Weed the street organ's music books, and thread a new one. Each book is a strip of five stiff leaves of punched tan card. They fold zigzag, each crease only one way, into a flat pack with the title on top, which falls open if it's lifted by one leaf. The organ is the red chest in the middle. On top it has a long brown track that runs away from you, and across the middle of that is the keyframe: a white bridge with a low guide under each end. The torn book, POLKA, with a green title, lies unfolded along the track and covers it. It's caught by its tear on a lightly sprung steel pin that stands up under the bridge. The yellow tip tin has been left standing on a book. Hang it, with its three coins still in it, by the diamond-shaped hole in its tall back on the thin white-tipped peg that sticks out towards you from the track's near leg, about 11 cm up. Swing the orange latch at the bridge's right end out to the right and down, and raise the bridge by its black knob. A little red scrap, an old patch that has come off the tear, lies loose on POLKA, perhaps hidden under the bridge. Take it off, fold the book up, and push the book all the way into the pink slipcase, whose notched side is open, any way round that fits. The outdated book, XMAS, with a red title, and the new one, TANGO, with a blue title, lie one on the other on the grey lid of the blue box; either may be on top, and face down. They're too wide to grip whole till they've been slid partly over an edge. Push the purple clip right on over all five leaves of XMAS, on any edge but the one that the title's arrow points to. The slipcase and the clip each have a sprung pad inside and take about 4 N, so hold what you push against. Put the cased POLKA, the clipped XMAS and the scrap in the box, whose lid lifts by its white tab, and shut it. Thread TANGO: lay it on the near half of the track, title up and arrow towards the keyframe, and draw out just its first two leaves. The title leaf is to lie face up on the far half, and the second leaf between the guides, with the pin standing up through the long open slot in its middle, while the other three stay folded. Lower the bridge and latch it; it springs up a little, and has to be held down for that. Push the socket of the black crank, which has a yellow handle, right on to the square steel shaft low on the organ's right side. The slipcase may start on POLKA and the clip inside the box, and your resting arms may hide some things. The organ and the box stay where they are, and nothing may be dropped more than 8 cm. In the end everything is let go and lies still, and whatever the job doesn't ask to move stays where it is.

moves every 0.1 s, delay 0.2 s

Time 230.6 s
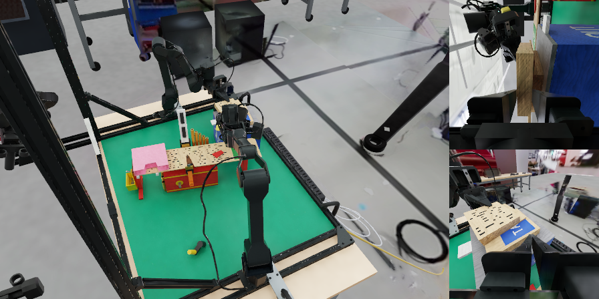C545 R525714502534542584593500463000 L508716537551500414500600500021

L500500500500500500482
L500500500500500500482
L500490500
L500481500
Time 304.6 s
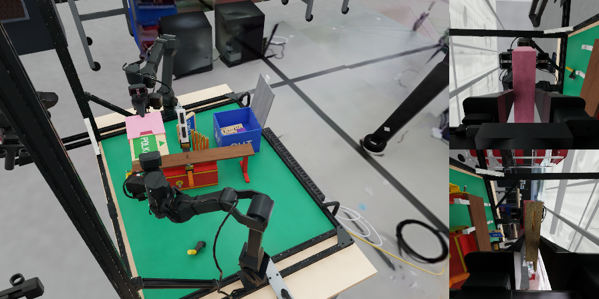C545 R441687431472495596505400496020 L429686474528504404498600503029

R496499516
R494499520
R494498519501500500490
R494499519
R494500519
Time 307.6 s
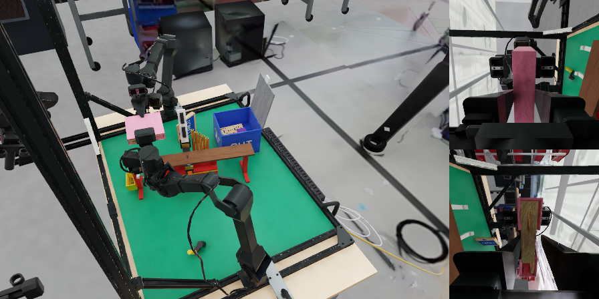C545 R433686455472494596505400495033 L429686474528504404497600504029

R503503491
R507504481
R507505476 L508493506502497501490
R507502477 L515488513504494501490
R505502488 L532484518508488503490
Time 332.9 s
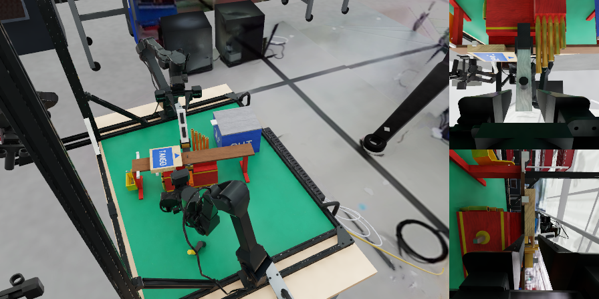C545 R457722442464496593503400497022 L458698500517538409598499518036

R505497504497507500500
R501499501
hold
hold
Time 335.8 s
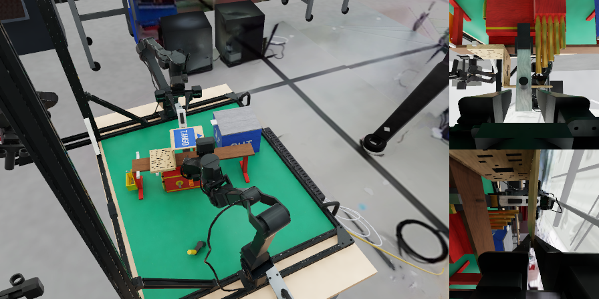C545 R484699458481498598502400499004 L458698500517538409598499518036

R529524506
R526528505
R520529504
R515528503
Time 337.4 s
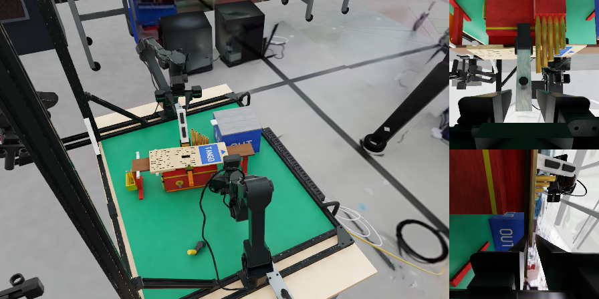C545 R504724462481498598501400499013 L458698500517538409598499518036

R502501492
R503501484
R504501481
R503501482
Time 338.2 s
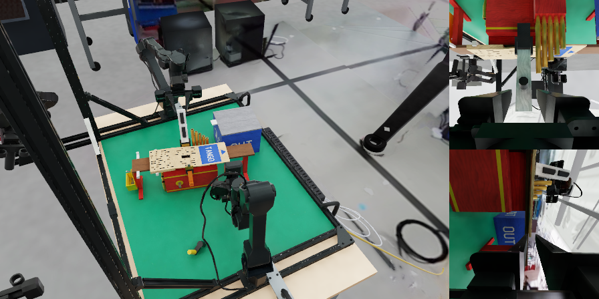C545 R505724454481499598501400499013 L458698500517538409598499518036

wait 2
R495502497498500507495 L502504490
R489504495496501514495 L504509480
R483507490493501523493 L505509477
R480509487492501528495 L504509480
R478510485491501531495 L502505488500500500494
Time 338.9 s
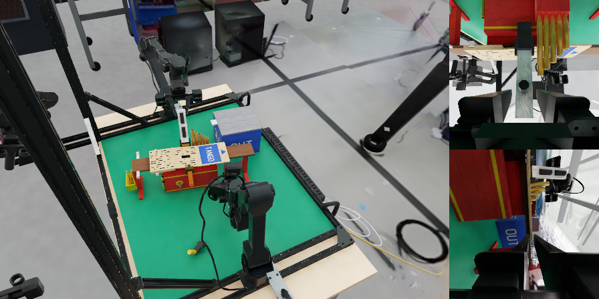C545 R503725453482500598514401502006 L459701495517538409598499518036

R477510485491502532500 L501501496500499500494
R476511485491502532500 L502496492504499501488
R476511485491502533500 L504492484509500502488
R476511484491502533504 L505491475513500502488
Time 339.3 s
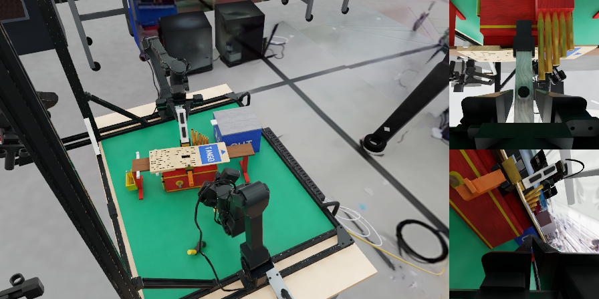C545 R494729447483504598553416513000 L460702490517539410598499518030

R475510484491503532500 L505493470515500502488
R474510483491503532500 L506498467515500503490
R474511483491503532500 L507502468516500503492
R475510484492502530500 L506509469516500503495
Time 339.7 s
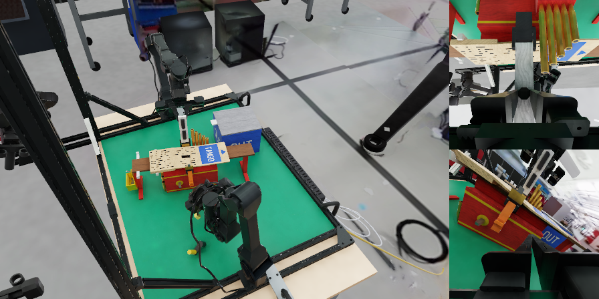C545 R485733441484509598584450519000 L462700480516556418598499519016

R476509485492502529500 L506513469515500503495
R482507488494502522500 L506519472515500503504
R487506491495502516500 L505523475516500503500
R494503496498501508500 L504526480516500503500
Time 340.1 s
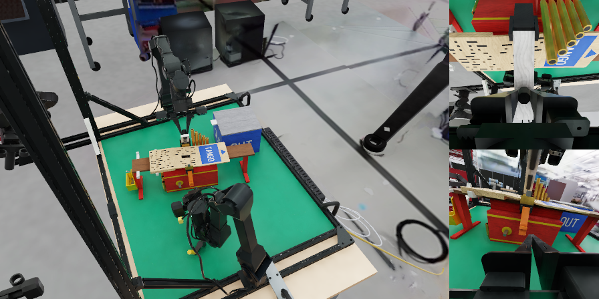C545 R476737434483514598598490519000 L464703468513573432598499518016

R498501499 L503528484515500503500
L502524491510500502500
L501520496506500501500
L500517498504500501500
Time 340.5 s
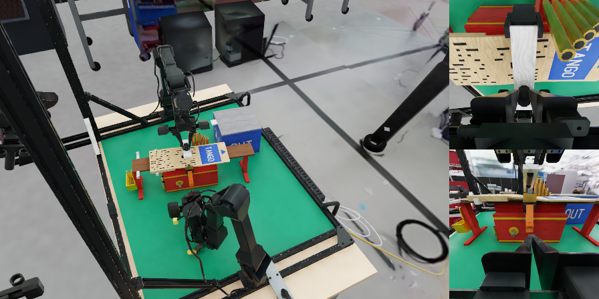C545 R474738433483514597599501517000 L466713460510585448598500518016

L500518498504500501500
L500512500
L500507501
L500505501
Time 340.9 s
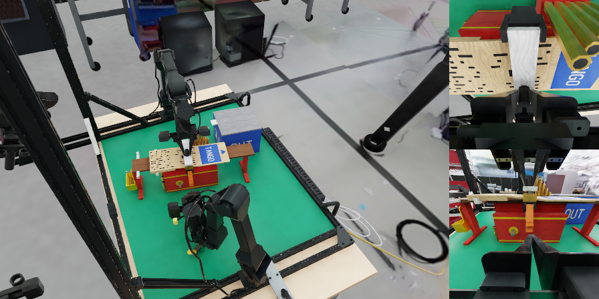C545 R474738433483514597598501517000 L466718459509587452598500518016

L500505501
L500505501
L500505501
L500504501
L500505501
L500505501
R498507507 L500504501
R497515515 L500505501
R495515521 L500504501
R495513523 L500505501
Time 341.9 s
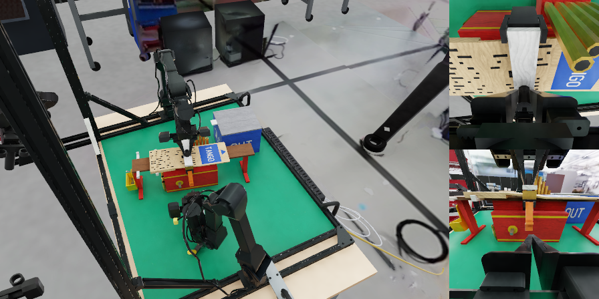C545 R474741434483515598599500517000 L466718459509587452598500518016

R496504517 L500505501
R498495512 L500505501
R500487497 L500505501
R502481486 L500505501
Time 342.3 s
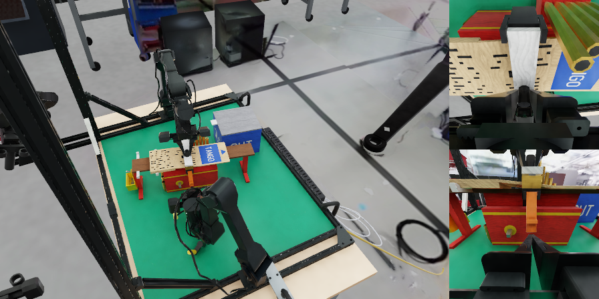C545 R472744442483515597599501517000 L466718459509587452598500518016

R503475483498500500500 L500505501
R502470487 L500505501
R501467494498500501500 L500505501
R501469497497500500500 L500505501
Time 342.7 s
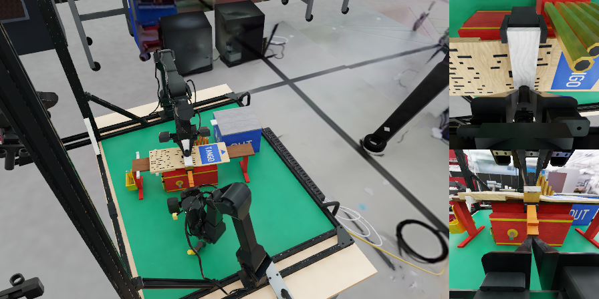C545 R473737437483517597598500518000 L466718459509587452598500518016

R499469504497500499500 L500505501
R498470509497500500500 L500505501
R497474515497500500500 L500505501
R496479518497500500500 L500505501
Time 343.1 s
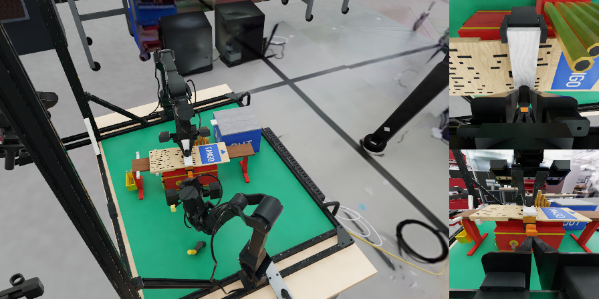C545 R473725437483521596599500517000 L466718459509587452598500518016

R496486518498500500500 L500505501
R497490516498500500500 L500505501
R498495509 L500505501
R500498503 L500505501
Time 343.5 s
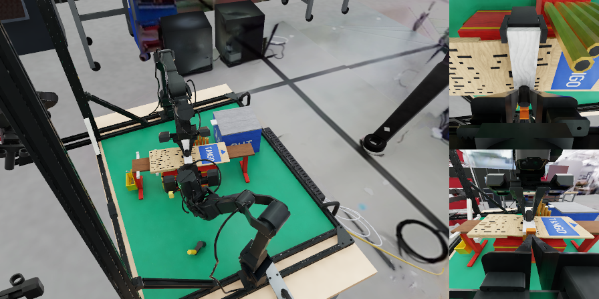C545 R472718444483525595599501517000 L466718459509587452598500518016

L500505501
L500505501
L500505501
L500505501
L500505501
L500505501
R499500501 L500505501
R499500503 L500505501
R500500502 L500505501
L500505501
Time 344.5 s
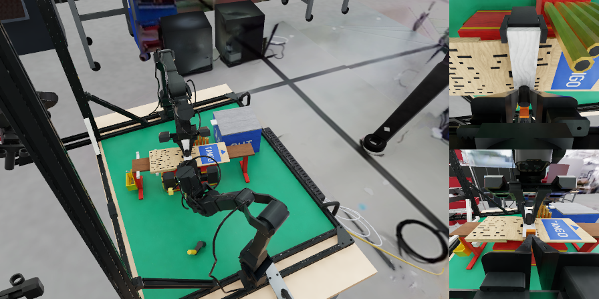C545 R471717445483526595599501517000 L466718459509587452598500518016

L500505501
L500505501
L500505501
L500505501
L500505501
L500505501
L500505501
L500505501
R502497487 L500501501
R505494473 L500496501
R506502461492498504536 L500498501501500500519
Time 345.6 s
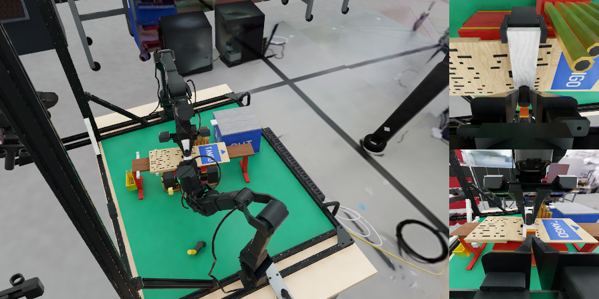C545 R471717445483525595599501517000 L466718459509587452598500518016

R506511457484497509536 L500499500501500500519
R504521456475498513525 L499491505501500500514
R502526458471500514507 L498481510
R501526460468503514500 L498470515
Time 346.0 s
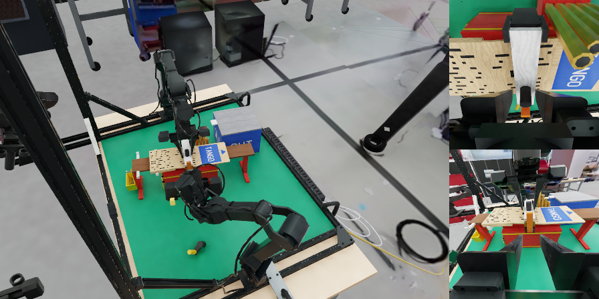C545 R474719430479538590598511518031 L465718459508588454598500518033

R502526462467506513500 L497463517
R501525462467509510500 L497468515
R501525461467511508500 L497476512
R501523461467513505500 L499488506
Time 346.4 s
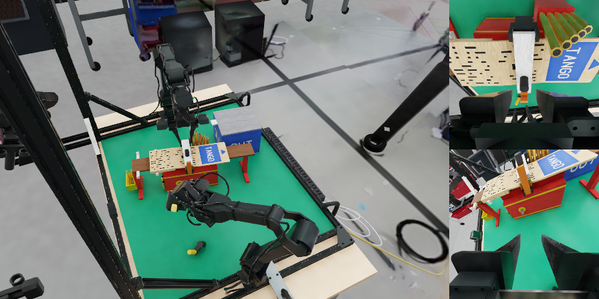C545 R475729414474569568594534502035 L465706465509589454598499518035

R502523461467515503500 L500495501
R502521461468515500500
R502520460468516498500
R502519461469515496500
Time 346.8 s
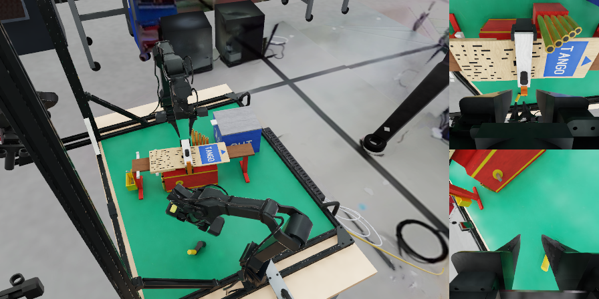C545 R475738398479591535589532468035 L464702467509589454598499518035

R501519462470514494500
R501514470477512494500
R501509478483509495500
R501504489491505498500
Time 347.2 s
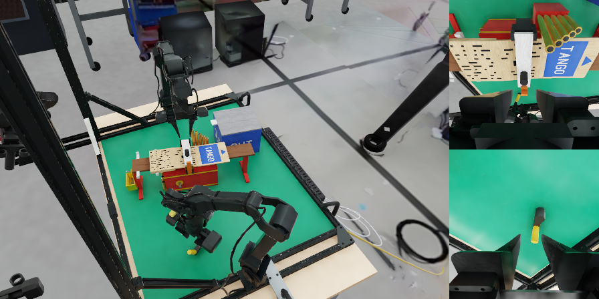C545 R476746383489599499581508441035 L464702467509589454598499518035

R500501497497501499500
hold
hold
hold
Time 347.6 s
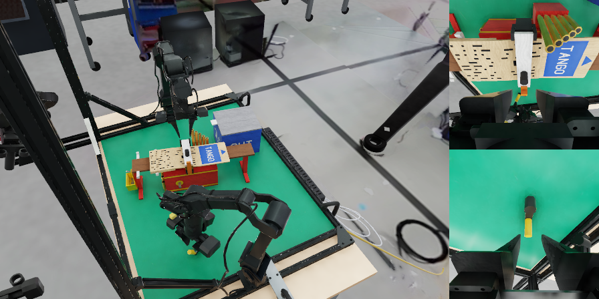C545 R476747378492599488577498436035 L464702467509589454598499518035

hold
R499511501499503501500
R499523502499507501500
R498526501499505500500
R498523498
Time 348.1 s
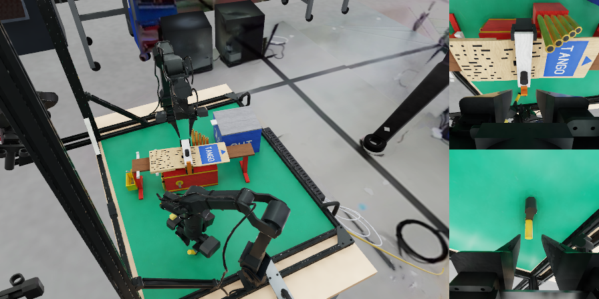C545 R476750379492599488576498435035 L464702467509589454598499518035

R498513499500500500465
R500504500500500501465
R500500500500500501477
R500500500500500500486
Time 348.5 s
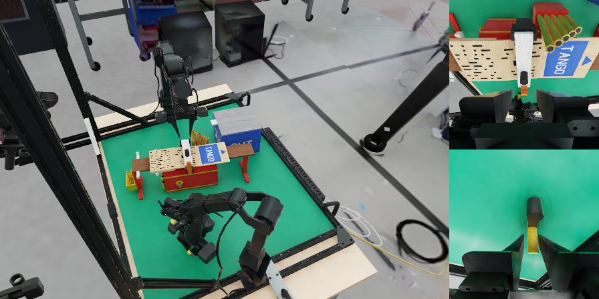C545 R475757379491599488573498432019 L464702467509589454598499518035

R500500500500500500486
R500500500500500500486
R500494501
R500488502
R499486502
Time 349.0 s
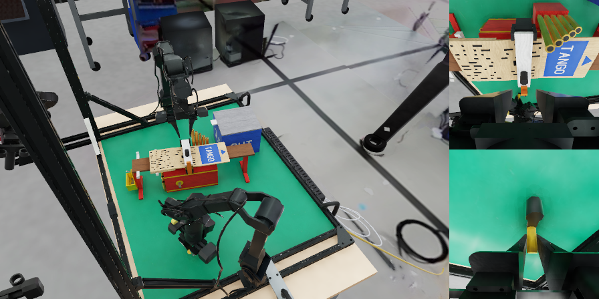C545 R475757379491599488573498432015 L464702467509589454598499518035

R499487501
R499492501
R500497500
hold
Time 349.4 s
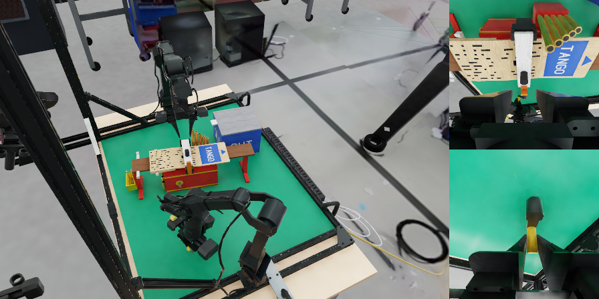C545 R475752379491599487573498432015 L464702467509589454598499518035

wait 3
R498500508507496501490
R497501515513492503490
R494501524520487504490
R493501529524484504490
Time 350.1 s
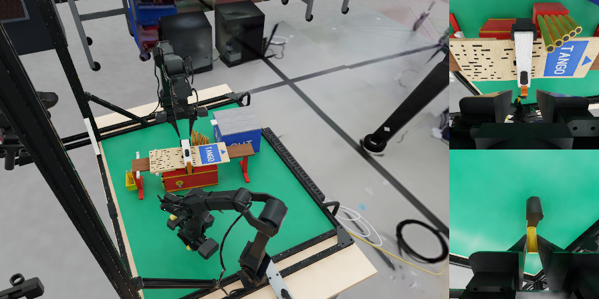C545 R475752381490599492576502435015 L464702467509589454598499518035

R492501533528482503490
R492502534528482501490
R491503535528482498490
R491503535528482495490
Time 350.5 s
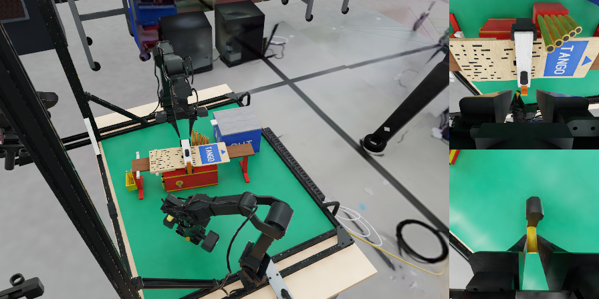C545 R472753393483596522587525458014 L464702467509589454598499518035

R491503537527482491490
R491503538526482488490
R490503541525484484490
R489503544524486482490
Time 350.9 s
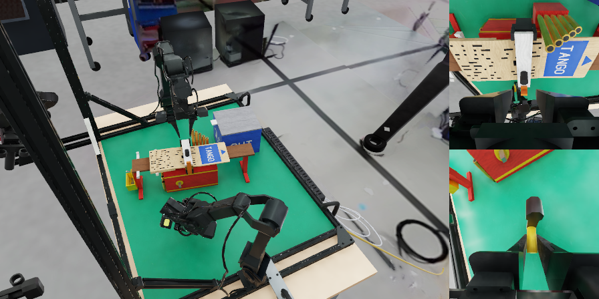C545 R468754408481584552596526493014 L464702467509589454598499518035

R490506543518490483490
R491508540513492486490
R493508531507496492490
R495506524503499497490
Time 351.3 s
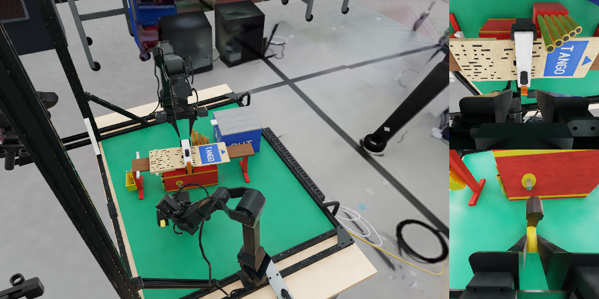C545 R464756425486570570599503516014 L464702467509589454598499518035

R498503511
R499501503
hold
hold
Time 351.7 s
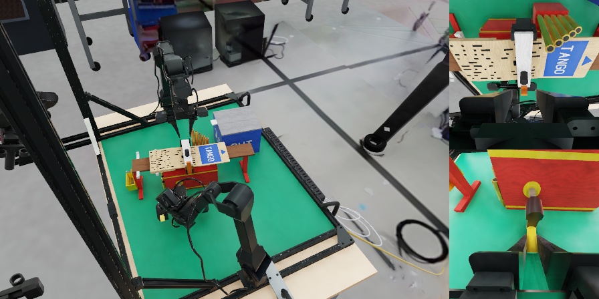C545 R462758433488567573598497518014 L464702467509589454598499518035

hold
R499501502
R500501504
R499501505
R499500503
